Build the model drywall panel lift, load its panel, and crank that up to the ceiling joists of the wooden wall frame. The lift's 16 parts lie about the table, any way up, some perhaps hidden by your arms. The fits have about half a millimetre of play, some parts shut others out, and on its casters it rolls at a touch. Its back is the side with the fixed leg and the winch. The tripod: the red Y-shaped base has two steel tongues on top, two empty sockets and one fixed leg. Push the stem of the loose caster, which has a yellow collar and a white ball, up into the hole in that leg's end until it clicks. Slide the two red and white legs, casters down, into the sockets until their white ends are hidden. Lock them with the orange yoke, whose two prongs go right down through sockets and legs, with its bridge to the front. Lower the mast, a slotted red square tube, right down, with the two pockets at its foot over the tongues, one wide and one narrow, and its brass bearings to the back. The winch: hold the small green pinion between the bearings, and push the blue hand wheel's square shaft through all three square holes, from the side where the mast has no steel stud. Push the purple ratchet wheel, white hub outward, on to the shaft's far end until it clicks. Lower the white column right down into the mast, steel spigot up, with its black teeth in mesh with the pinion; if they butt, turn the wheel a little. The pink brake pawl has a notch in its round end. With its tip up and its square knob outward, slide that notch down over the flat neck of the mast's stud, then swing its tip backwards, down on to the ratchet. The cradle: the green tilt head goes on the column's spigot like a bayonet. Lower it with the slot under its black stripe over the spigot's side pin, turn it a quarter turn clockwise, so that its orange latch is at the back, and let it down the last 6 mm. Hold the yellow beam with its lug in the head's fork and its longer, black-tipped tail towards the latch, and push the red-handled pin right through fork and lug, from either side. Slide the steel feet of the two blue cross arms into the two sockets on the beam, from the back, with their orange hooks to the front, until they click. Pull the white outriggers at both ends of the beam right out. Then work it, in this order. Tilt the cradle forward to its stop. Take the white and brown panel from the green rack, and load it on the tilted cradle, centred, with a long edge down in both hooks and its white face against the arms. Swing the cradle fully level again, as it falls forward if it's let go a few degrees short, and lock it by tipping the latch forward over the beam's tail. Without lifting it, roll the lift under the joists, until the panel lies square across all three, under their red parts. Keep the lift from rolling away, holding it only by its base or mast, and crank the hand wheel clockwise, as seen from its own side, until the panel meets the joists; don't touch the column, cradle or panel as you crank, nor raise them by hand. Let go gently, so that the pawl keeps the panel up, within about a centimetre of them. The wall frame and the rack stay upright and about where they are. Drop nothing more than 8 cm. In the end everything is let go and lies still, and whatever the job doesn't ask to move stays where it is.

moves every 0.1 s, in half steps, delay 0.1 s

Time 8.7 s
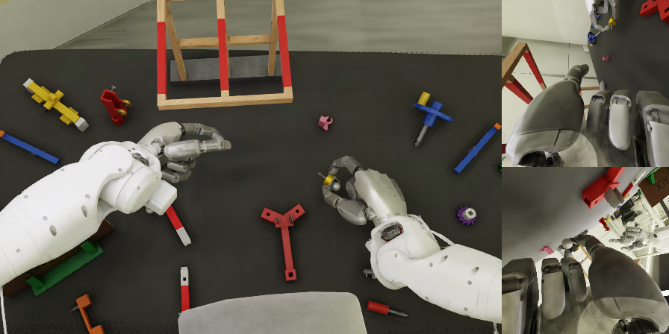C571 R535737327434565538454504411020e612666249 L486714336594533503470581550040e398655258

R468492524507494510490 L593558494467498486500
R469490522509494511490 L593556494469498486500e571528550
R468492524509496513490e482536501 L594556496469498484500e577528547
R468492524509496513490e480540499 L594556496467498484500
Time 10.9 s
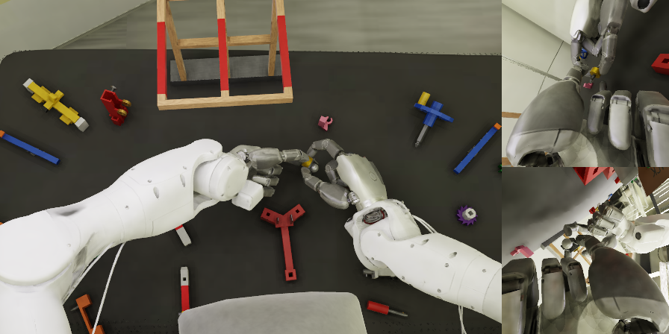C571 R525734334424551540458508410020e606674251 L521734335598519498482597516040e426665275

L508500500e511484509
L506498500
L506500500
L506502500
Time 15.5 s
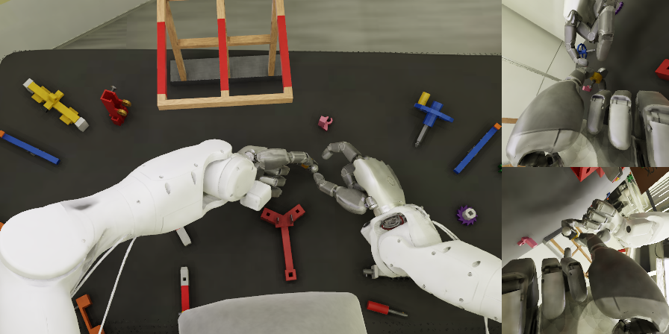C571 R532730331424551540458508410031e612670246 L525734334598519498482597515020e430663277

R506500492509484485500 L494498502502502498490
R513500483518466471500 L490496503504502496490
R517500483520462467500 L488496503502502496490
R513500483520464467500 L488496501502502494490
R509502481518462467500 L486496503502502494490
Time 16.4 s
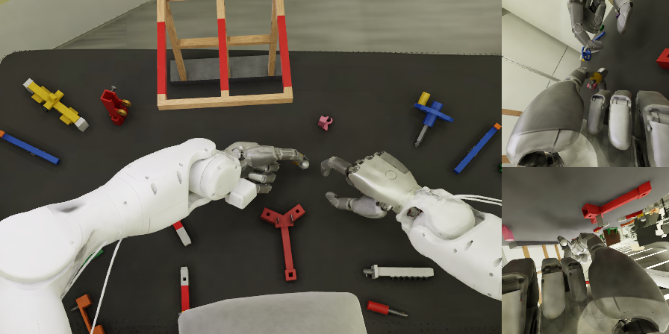C571 R535731322438577517521537409031e615660247 L519732336599513496488597521020e426663275

R482502471516458471500 L486496503502504494490
R476502468518458471500 L486496503502502496490
R472500468520458473500 L486496503502502496490
R470498468522458475500 L488494503504502494490
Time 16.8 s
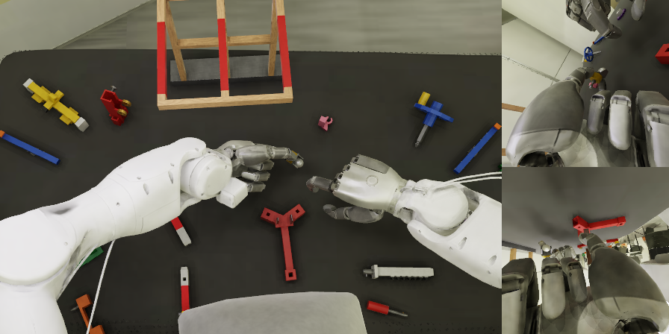C571 R530731315453588510557539427031e613656251 L517732336599509494492597523020e424663274

R470500466524458475500 L488496503504502494490
R470502466524460473496 L488496501502504496490
R470504468524460473500 L486496503502502496490
R470508470524460471500 L486496503502502494490
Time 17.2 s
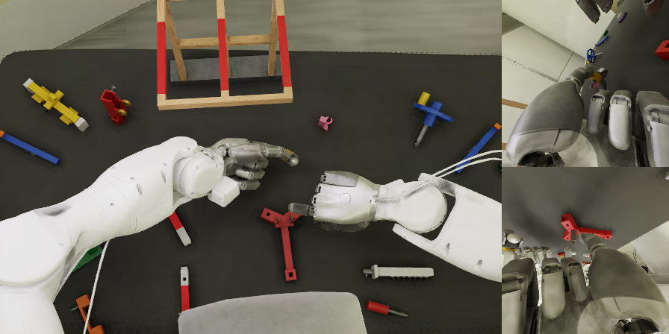C571 R524732307468594514583535457031e610652255 L514731337600506492496597526020e423664274

R472510468524462469500 L488496501502502494490
R472514470522462469500 L488496503502502496490
R474520474518462469500e445458547 L488496503502502496490
R476524474516462467500e431450552 L488496503504502494490
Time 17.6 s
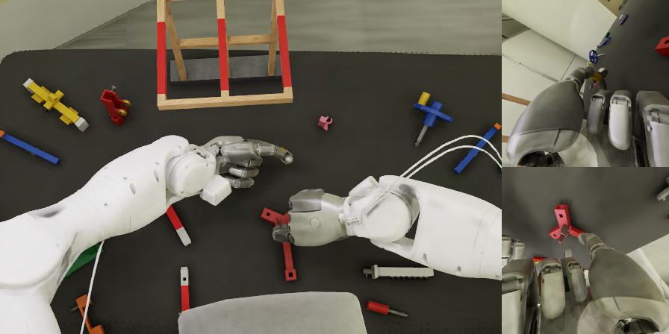C571 R518735301485596523598518488030e604647262 L511730338600502491500596527020e422664273

R475524476518460465500 L486496503504502494490
R485514485509478481500 L492498502
R494502496502496496500e486490507
Re494492504
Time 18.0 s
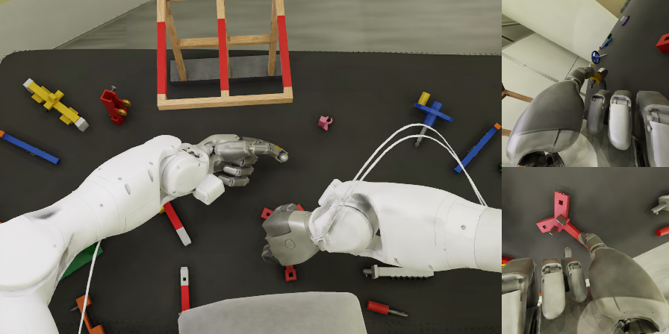C571 R514739297497595530600500510030e593641269 L509729338599500490503596529020e421665273

hold
hold
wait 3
R500508504
R500516506
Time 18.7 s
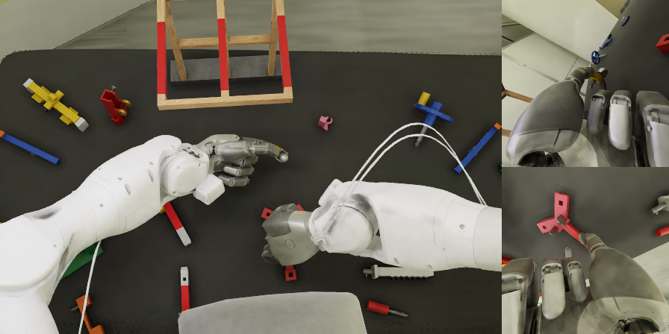C571 R514739297497595530600500510030e592640270 L509729338599500490503596529020e421665273

R500518506e471486514
R500518506e463478516
R498512506
R500508502
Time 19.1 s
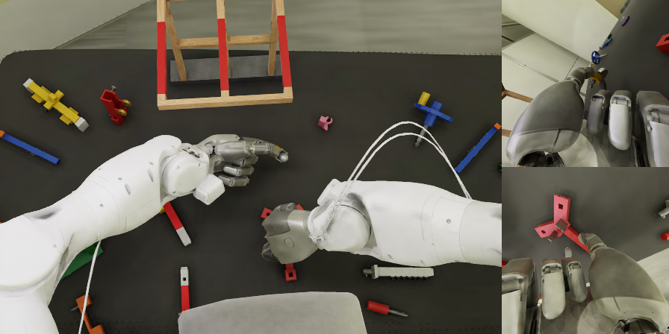C571 R514743298497595530600500510030e587638272 L509729338599500490503596529020e421665273

R500508502498498498500e473484508
R500510504e465480512
R498508506
R500510504
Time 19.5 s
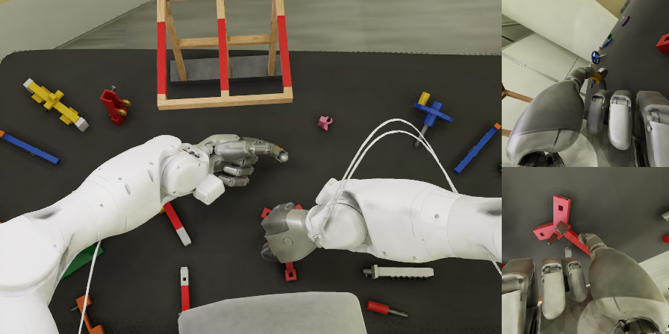C571 R514745299498596529599499510030e583636274 L509729338599500490503596529020e421665273

R500510502
R500508502e471484508
R500506502e465478508
R500506504
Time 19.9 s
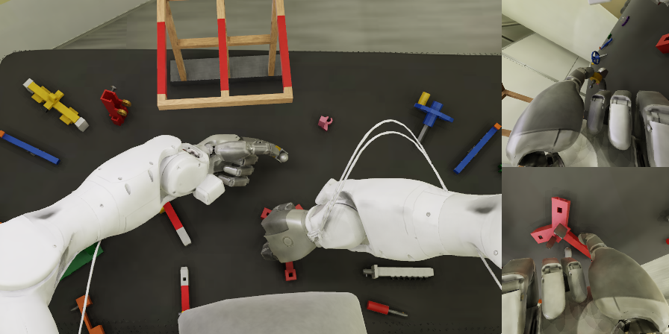C571 R514747299498596529599499510030e580636275 L509729338599500490503596529020e421665273

R500506504
R500506502
R500508502e474488504
R500508502e468486506
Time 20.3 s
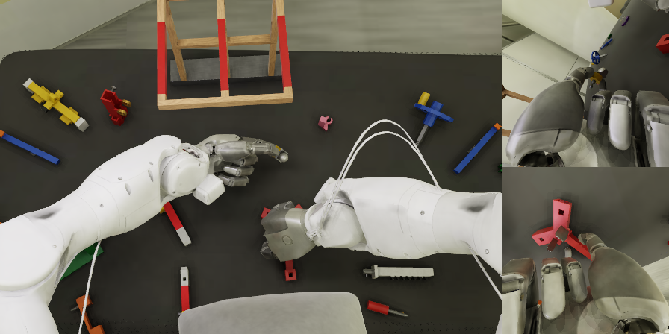C571 R514748300498596529599499510030e577635275 L509729338599500490503596529020e421665273

R500504502
R500502502500500500492
R500502502500500500492
R500504500500500500494e482492503
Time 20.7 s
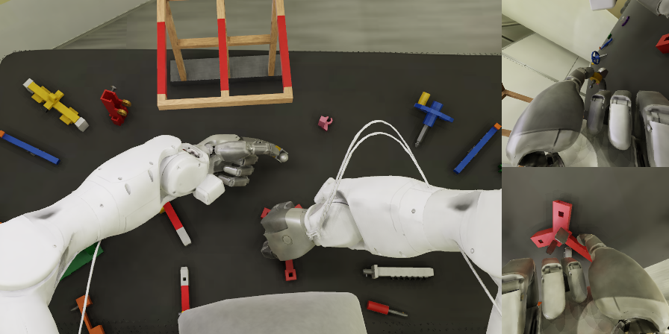C571 R514749300498596529599499510023e573634276 L509729338599500490503596529020e421665273

R500504500e480492503
R500504500
hold
R500502500500500500483
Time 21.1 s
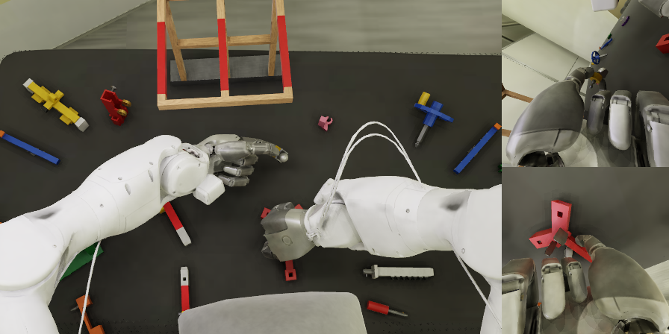C571 R514750300498596529599499510018e571633277 L509729338599500490503596529020e421665273

R500500502502500500483
R500500502502500500491
R502502500500500500491
R502500500500500500491
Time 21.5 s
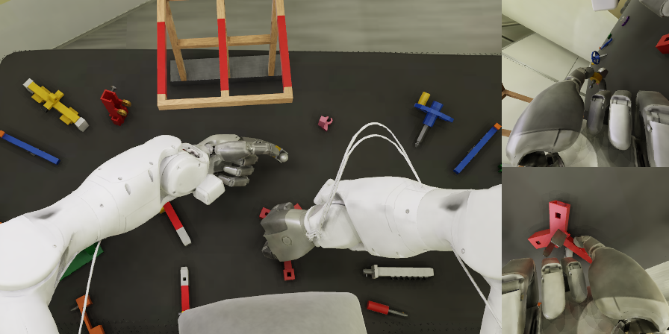C571 R514750300497596529599500510012e571633276 L509729338599500490503596529020e421665273

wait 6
R498476504498504500491 L494504500502502504490
R496452508498506502491 L488508499504504508490
R489450519496516506491 L470518500507510518490
R484458525494526508491 L456526499512514527490
R484466531491534509491 L442524502520518533490
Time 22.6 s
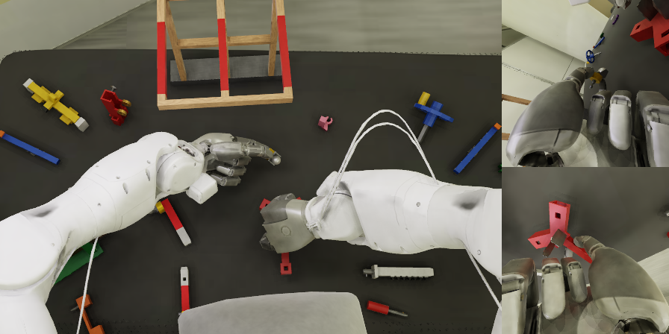C571 R513743302498596527600501503012e573629275 L506731338599508485498595532020e421663273

R484470535489542511491 L430524504524520540490
R484476535487546509491 L425512507524522540490
R486478533487546509491 L425500509526522538490
R486484531487548511491 L425490509528524536490
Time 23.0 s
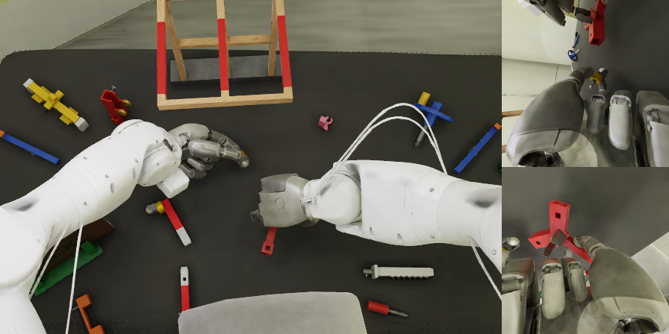C571 R509735310499598519595507468012e576628274 L489736339587542474477582552020e417655273

R486488533487550509491 L421484509528524536490
R480496535487548509491 L422484505528524536490
R474502536487548511491 L422486503528526536490
R468508536487546511491 L428492502526528536490
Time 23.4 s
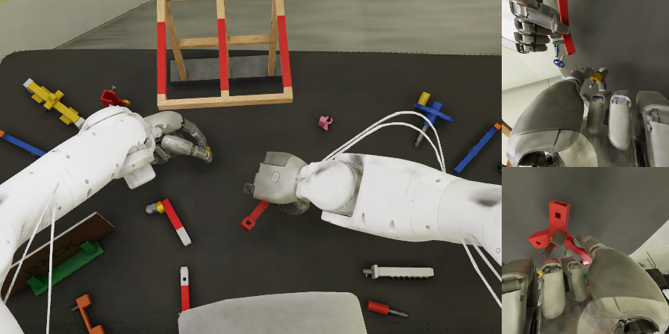C571 R506734317497599511578509439012e578631274 L474734340569566471469563571020e413646271

R462512540489544511491 L434498498524526536490
R455516541489542513491 L450506493524526536490
R451516541489542513491 L462510494526528536490
R449514541491540513491 L484514493528526536490
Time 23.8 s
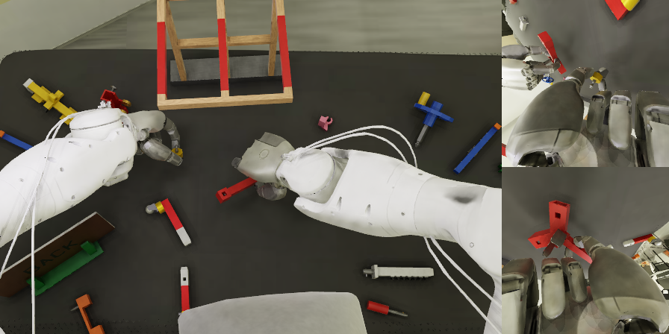C571 R497736327490599504548508413012e573640277 L459734339537589475473536589020e410638269

R451510541491540513491 L502516492528524534490
R458510537491538513491 L519520491528522530490
R460510534493534512491 L526522496528520528490
R471514522495524510491 L524522497521514521490
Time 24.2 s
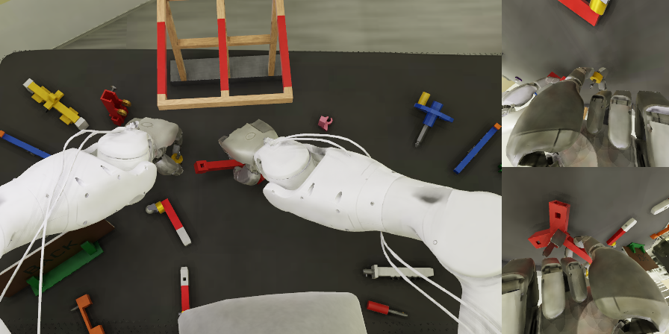C571 R488739337481598502519505402012e566649278 L460738338510599492484510598020e413635271

R481516515498516506491 L520522497513508515490
R491516509500510502491 L510522497506504506490
R494516502 L502520498
R498510500 L498510502
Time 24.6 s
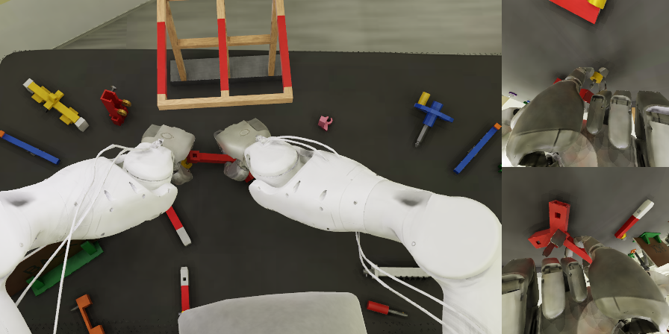C571 R485742339478598503509504400012e562654278 L464743337501600499489501599020e418636274

Re506510498 Le508494504
Le508494502
hold
hold
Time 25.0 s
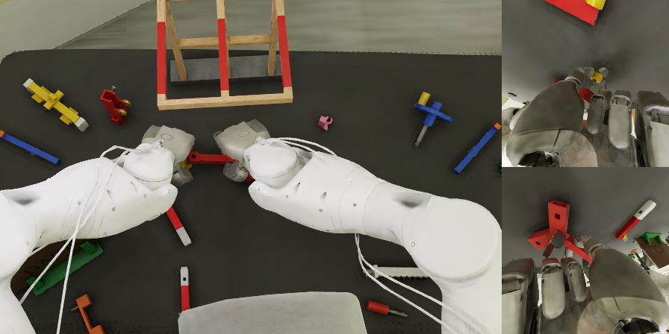C571 R485743339478598503509505400011e562656278 L464744337501600499489501599020e419636274

hold
L502498500500500498490
L504494500498498494490
L504496500
L504496500
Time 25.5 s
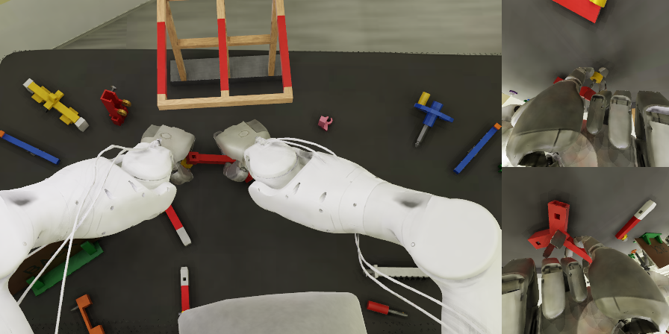C571 R485743339478598503509505400011e562656278 L464743338503600499488501599020e419636274

L504494498
L502496498e512486503
L502496500e514486505
L504492502
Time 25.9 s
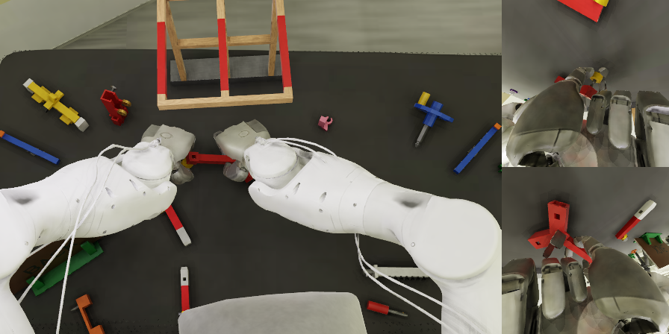C571 R485743339478598503508505400011e562656278 L464742337504600499488502599020e420635274

L502496500
L504496500
L504492500
L504494500
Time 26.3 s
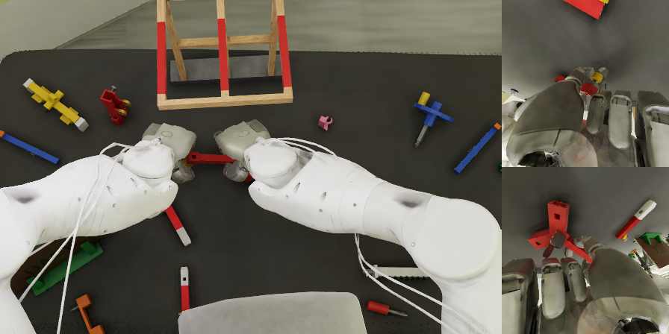C571 R485743339478598503508505400011e562656278 L465741338503600499488502599020e421634274

Le512488503
Le512490503
hold
hold
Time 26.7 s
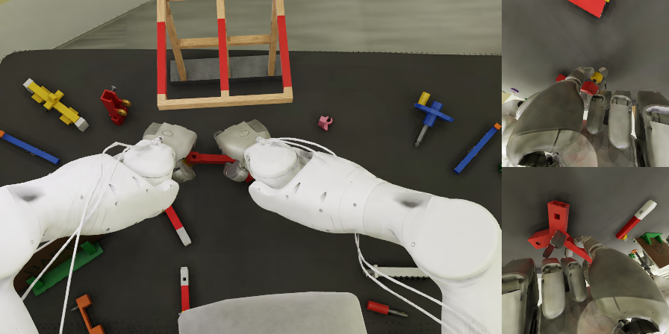C571 R485743340478598503508505400011e562656278 L465741338503600499488502599020e422632275

hold
L502496498
L502494498
L502494498
L502496498
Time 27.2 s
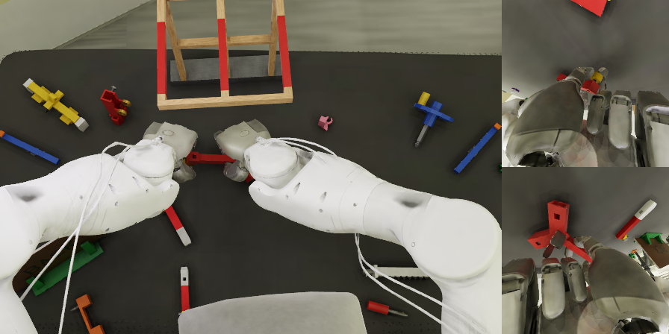C571 R485743340478598503508505400011e562656278 L466740337504600499488501599020e422632275

L502498498
L504500500
L504500502e518490505
L504498504e520488505
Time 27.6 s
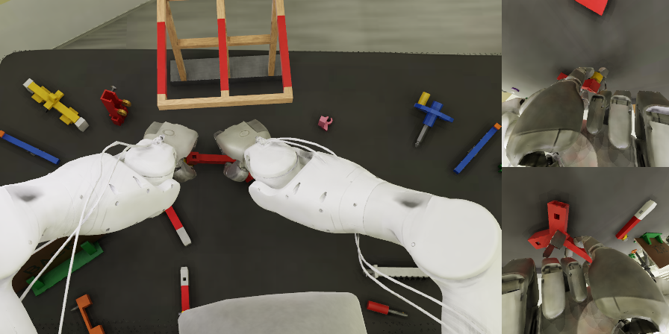C571 R485743340478598503508505400011e562656278 L466739337504600499488502599020e422631275

L502496504
L498496502
L498496500
L496496498
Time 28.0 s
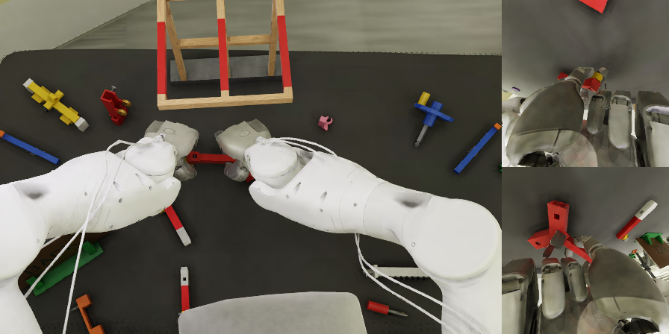C571 R485743340478598503508505400011e562656278 L466739338504600499488502599020e424630275

L498498496
L502498496e514488503
L506498500e518488505
L508496502
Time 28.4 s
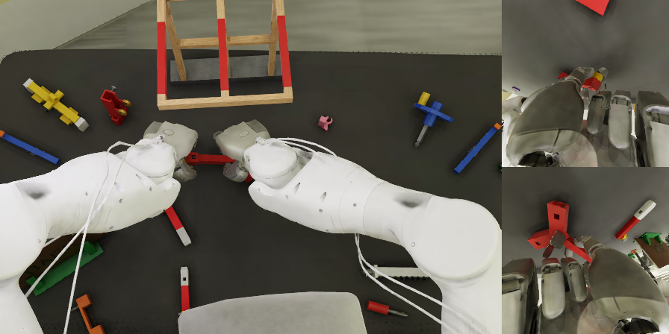C571 R485743339478597503509505400011e562656278 L466738337503600499488502599020e425628275

L506496500
L504496500
L502494502
L502494502
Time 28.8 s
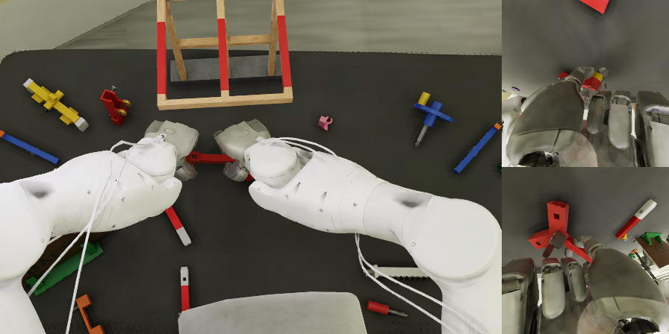C571 R485743340478597503508505400011e562656278 L466738337503600499488502599020e426628275

L504496500e510492501
Le510494503
hold
hold
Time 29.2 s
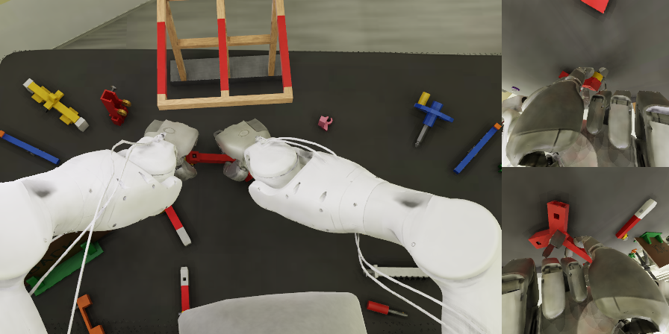C571 R485743340478597503508505400011e562656278 L466737338503600499488502599020e427627275

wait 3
L502498500500500498518
L502498500500500498518
L504498502500500498514
hold
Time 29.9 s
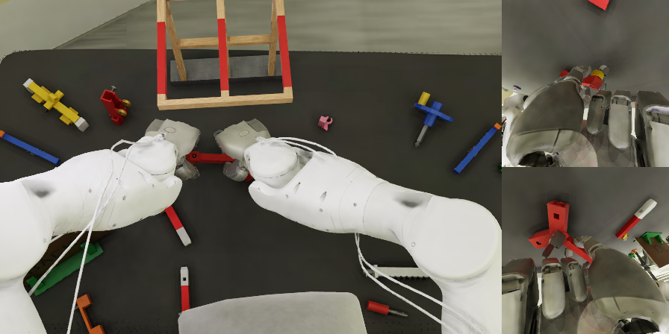C571 R485743340478597503508505400011e562656278 L467737338504600499488502599031e427627275

hold
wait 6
L496476498500504500500
L490452497500506500500
L482448495504518498500
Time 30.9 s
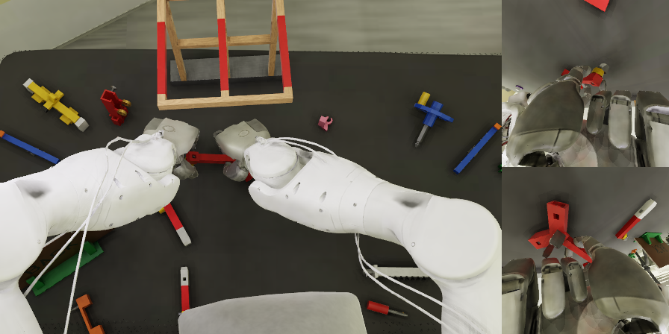C571 R485743340478597503508505400011e562656278 L466734337504600498490502599031e425624274

L475456488506530498500
L473470480506540498500
L476478470506550498500
L484490461504552500500
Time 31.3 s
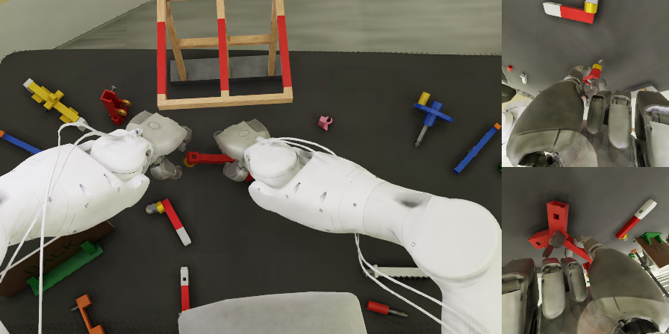C571 R485743340478597503508505400011e562656278 L461725334505600501516498599031e420618269

L493500457502552502500
L495516454502552502500
L491528451502552500500
L489538447502552500500
